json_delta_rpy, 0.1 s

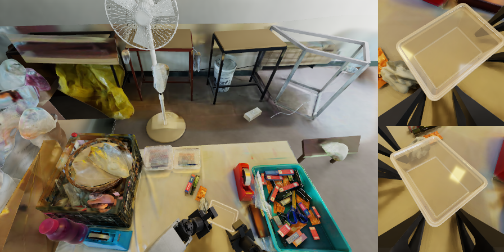R 285 -143 19, 64 36 -67, 49 -87 1, 51. L 322 -29 25, 30 -56 -78, -88 -47 0, 42. Base. Camera 159 60 961, 63 0 -78, -1 -100 0

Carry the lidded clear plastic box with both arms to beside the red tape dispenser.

{"right": {"position": {"x": 0.4, "y": -0.1, "z": 0.1}, "rotation": {"roll": -0.1, "pitch": 0.0, "yaw": -0.3}, "grip": 0.51}, "left": {"position": {"x": 0.0, "y": 0.6, "z": -0.8}, "grip": 0.41}}
